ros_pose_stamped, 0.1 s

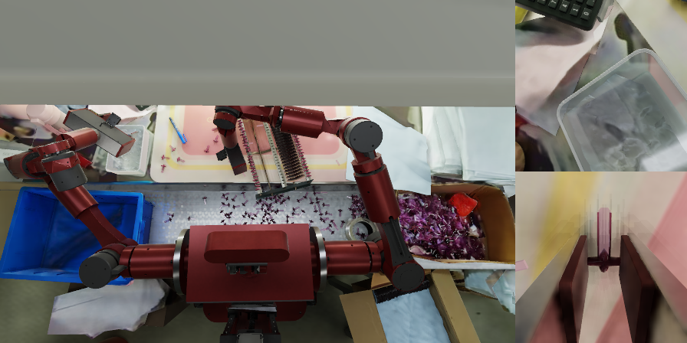R 368 56 169, 0 0 -100, 94 34 0, 16. L 448 413 279, 58 -2 -81, -50 -80 -34, 92. Base. Camera 65 -20 1036, 28 0 -96, -2 -100 0
right_pose: {position: {x: 0.3682, y: 0.0562, z: 0.1689}, orientation: {x: 0.574, y: 0.819, z: 0.002, w: 0.001}}
right_gripper: {position: 0.0163}
left_pose: {position: {x: 0.4477, y: 0.4128, z: 0.2791}, orientation: {x: -0.901, y: 0.307, z: -0.293, w: 0.088}}
left_gripper: {position: 0.0919}
base: {forward: 0.0000, left: 0.0000, turn_left: 0.000}

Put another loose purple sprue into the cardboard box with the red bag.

right_pose: {position: {x: 0.3679, y: 0.0563, z: 0.1769}, orientation: {x: 0.574, y: 0.819, z: 0.002, w: 0.001}}
right_gripper: {position: 0.0000}
left_pose: {position: {x: 0.4477, y: 0.4130, z: 0.2791}, orientation: {x: -0.901, y: 0.307, z: -0.293, w: 0.088}}
left_gripper: {position: 0.0918}
